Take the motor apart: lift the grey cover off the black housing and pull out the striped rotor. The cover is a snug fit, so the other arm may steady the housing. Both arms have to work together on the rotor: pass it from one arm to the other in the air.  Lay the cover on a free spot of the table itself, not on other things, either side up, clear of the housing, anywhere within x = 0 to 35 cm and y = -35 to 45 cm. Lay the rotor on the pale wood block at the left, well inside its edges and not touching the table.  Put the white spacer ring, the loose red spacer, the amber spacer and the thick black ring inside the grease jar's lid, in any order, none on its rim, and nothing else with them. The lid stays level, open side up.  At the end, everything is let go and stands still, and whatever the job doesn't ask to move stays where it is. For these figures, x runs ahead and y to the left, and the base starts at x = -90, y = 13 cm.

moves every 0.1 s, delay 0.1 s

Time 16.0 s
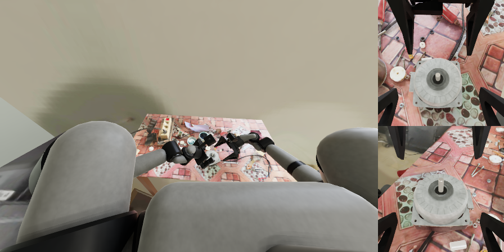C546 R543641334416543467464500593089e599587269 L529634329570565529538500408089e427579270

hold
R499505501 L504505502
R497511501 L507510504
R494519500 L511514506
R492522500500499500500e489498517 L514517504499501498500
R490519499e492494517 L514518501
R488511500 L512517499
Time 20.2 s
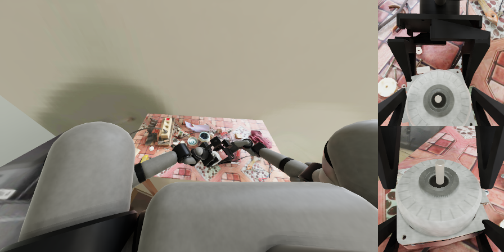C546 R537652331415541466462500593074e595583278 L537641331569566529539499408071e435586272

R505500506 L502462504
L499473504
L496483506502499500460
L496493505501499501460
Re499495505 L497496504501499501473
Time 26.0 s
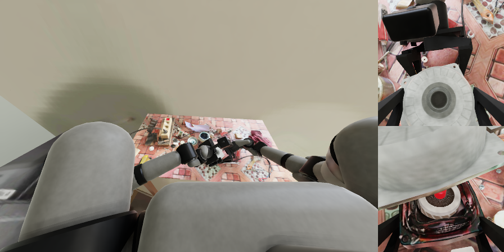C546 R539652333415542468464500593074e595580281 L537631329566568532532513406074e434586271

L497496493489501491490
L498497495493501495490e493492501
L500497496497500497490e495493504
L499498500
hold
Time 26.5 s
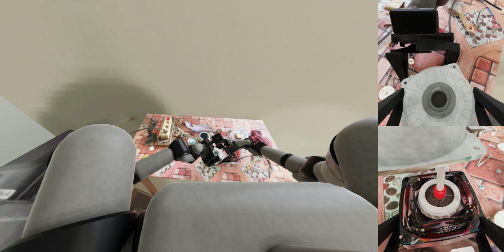C546 R539652333415542468464500593074e595580281 L537630327573564524532499405074e431585269

hold
hold
hold
hold
hold
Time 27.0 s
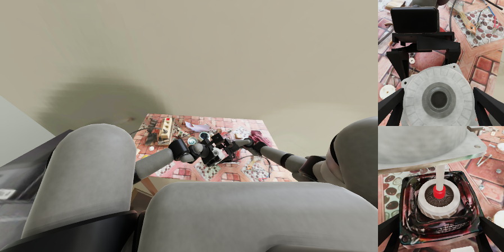C546 R539652333415542467464500593074e595580281 L537630327573564524532499405074e431584269

hold
R500500500500500500514 L491500501500503500490
R500500500500500500511 L482500502500506500490
R500500500500500500509 L461502503500513501490
L445502506501517501490
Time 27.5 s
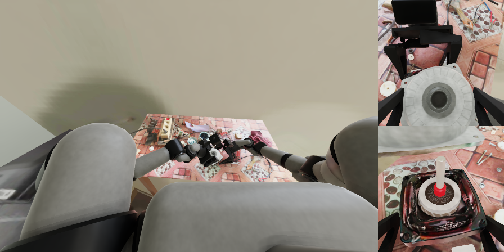C546 R540653333415542468464500593084e596579281 L533630326575563519526499403074e427580269

R500492500 L432510508501519502490
R501485500 L432515505500521502490
R501479501501502498500 L435519503499521502490
R503478502501503496500 L436519504500521502490
R501482499502508490500 L441519504500520501490
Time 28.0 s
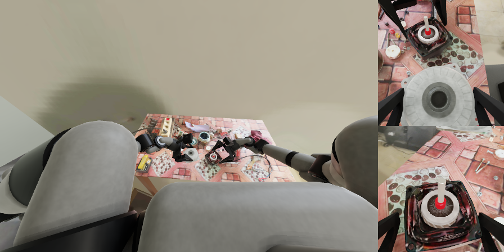C546 R538646333416544468465500594084e601572279 L499636330577563489487499401074e417566268

R500486499503514483500 L445520504500520501490
R499489497505516480500 L462523502500514501490
R500491501505516479500 L481525501500508499490
R498495502504514482500 L496521500500504498490
R494497502504511485500 L500519498
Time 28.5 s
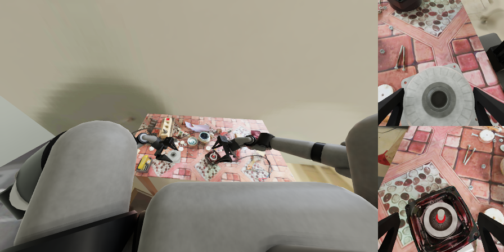C546 R535642332428569493492502600084e611556275 L480647332572564475468499405074e419570270

R496499501503507490500 L503509498
R497499500502504494500 L502503500
R501500501501502496500
hold
hold
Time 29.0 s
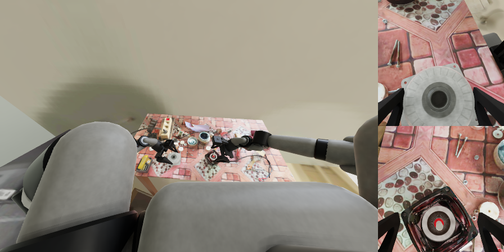C546 R534642332435576500499500600084e612552276 L481649331573564474468499405074e421573270

hold
hold
hold
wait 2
L501505500
L503509501
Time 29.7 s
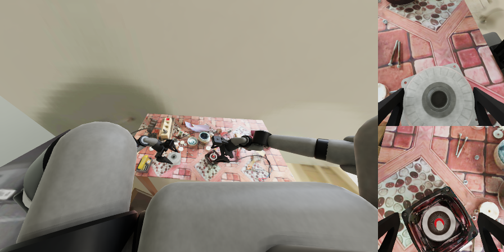C546 R534642332436577500499500600084e612552276 L481650332572564474467499406074e421573270

L504511500
L504510500
L501508501
L501506500
L501503500
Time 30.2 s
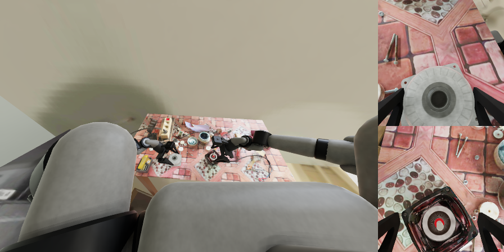C546 R534642332436577500499500600084e612552276 L481654332572564474467499406074e424577271

L500502499
L500502498
L500502498
L500502498
L500502498
L500502498
L500502498
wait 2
R500500500500500500460 L500500499500500501517
R500500500500500500460 L501500500500500501517
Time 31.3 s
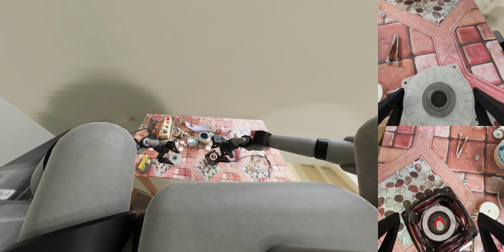C546 R534642332436577500499500600077e612552276 L482654332573564474467500406074e424577271

R500500501500500500460 L500493500500500500516
R500500501500501500460 L499484502500500499505
R500499501500500500467 L498474504
R499499501500500501484 L498469504
R499499500500500501494 L510465508505494496500
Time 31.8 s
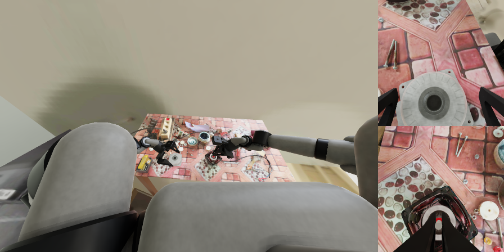C546 R534642332436577500499500600006e612552275 L482649331572563473466498406089e421574269

R500500501500501500494 L520466510508488491500
R500491501500500500494 L531468506508483488500
R500483501 L537472501507482486500
R498470501 L540471501508482486500
R498463502 L538471505508481486500
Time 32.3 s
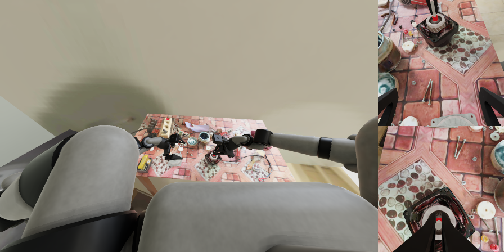C546 R534637332436577500500499600006e613549274 L498633335587549504495518402089e416569264

R491466504501506508494 L533477505506484488500
R486473508503513514494 L529485504505487489500
R481482509503519519494 L528492506503493494500
R477483509504520522494 L533495505501498497500
R477484510504518521494 L532497508
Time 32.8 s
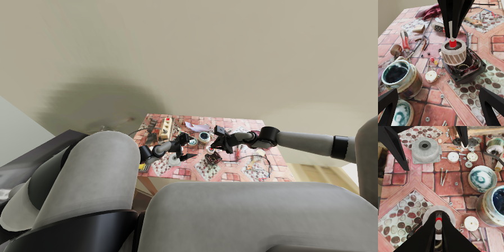C546 R529625335424563516519498598006e615546271 L511628337590537523515523404089e418574261

R480487508503516518494 L531499510
R485489507502511513494 L522500510
R489491505502507509494 L514499507
R492491505502503505494 L507497505
R494492503502501503494 L502497504
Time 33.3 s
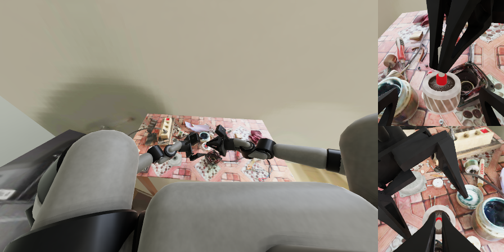C546 R523623338418545535540501592006e615553269 L522630339591535523516523404089e424581263

R495493503 L501496503
R496493503 L500496503
R496493503 L500496503
R496493503 L501496502
R496495502 L501497501
R497497501
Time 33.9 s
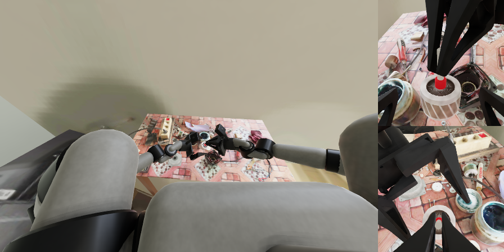C546 R522621338418544536540500592006e615553269 L522630339590536523516523404089e424581264

R499498500
hold
hold
hold
hold
L500500500500500500460
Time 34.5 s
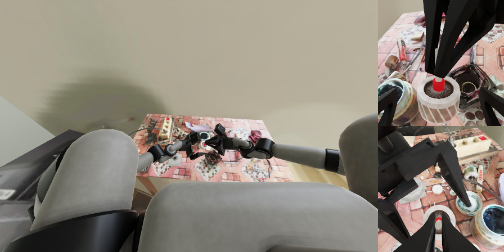C546 R522621338417543536540500592006e615553269 L522629340590536524516524404089e424581264

L501500501500500500460
L501500501500500500460
L501500500500500500460
L500500500500500500460
L500500500500500500460
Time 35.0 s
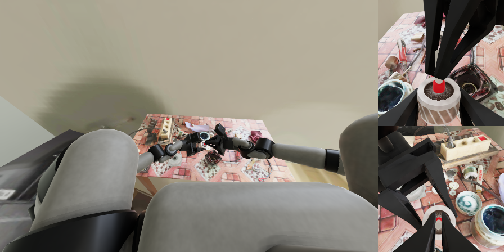C546 R522621338417543536540500592006e615553269 L522629340590536524516524404041e424581264

L500500500500500500460
hold
R499500500500500500514
R500500500500500500514
R500501500500500500512
R501503500
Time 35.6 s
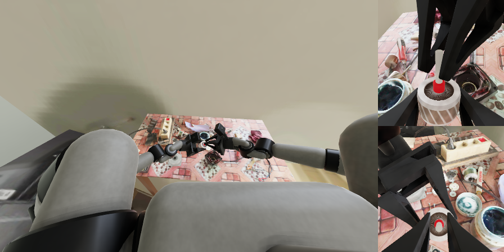C546 R522620338417542536540500592018e615553269 L522630340590536524516523404041e424581264

R502503500
R501502500
hold
R507495497 L491500504498498502490
R513489495 L483500508496496504490
R518489495499498497500 L462499510491491509490
R521494497499497494500 L444497513488486512490
R520503500499491486500 L432496508487485515490
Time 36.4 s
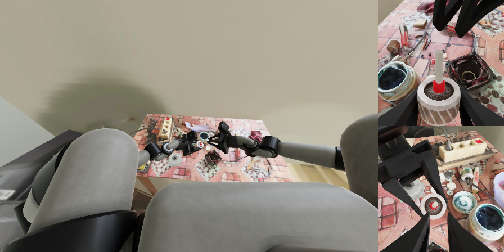C546 R526616338418544536539499592019e617548268 L514630341585545527523514404041e420575264

R519511502499487479500 L431498501487485515490
R520514507500485475500 L432498495486485515490
R522518510499485475500 L431497495486484515490
R519518510499484475500 L430495496486485516490
R518518511500484475500 L430495497486485516490
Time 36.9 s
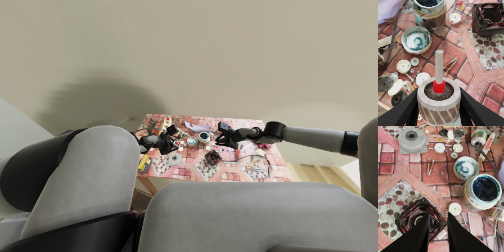C546 R537623340434573517515491598019e616541271 L480631340562571532547498412041e410551262

R517517511500484476500 L431494498487485515490
R517519507498485476500 L431495497487485515490
R516519506498485475500 L428497498486484516490
R515518508499485475500 L429498498485483516490
R511517507499484476500 L433499500486484514490
